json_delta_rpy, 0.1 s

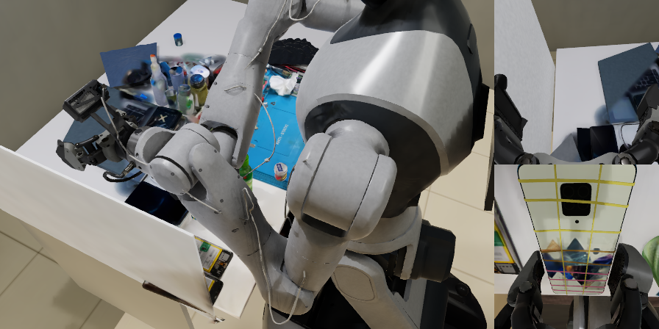R 252 138 27, 0 -1 -100, 5 -100 1, 73. L 479 249 339, 97 -5 -23, -5 -100 0, 121. Camera -18 567 868, 27 -56 -78, -90 -44 0

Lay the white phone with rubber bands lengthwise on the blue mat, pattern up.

{"right": {"position": {"x": -0.2, "y": 3.4, "z": 12.9}, "grip": 0.47}}
